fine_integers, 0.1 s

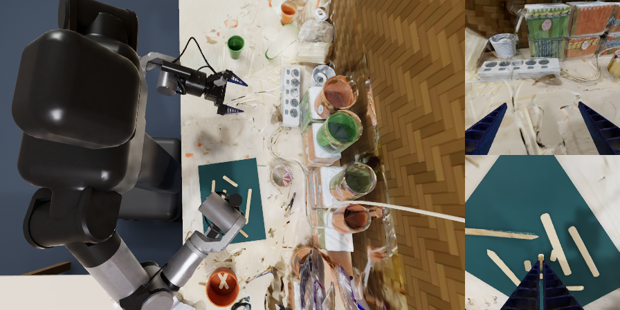R 293 -182 36, 0 0 -100, -85 53 0, 6. L 334 228 84, 95 -12 -30, -12 -99 3, 103. Camera 309 -190 1102, -1 19 -98, 100 4 0
29282,-18225,3626,-15193,27492,33,621,33400,22788,8380,24580,-1205,18050,10340

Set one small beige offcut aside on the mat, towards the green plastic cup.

29388,-18217,3840,-15184,27469,9,0,33400,22788,8380,24580,-1205,18050,10340
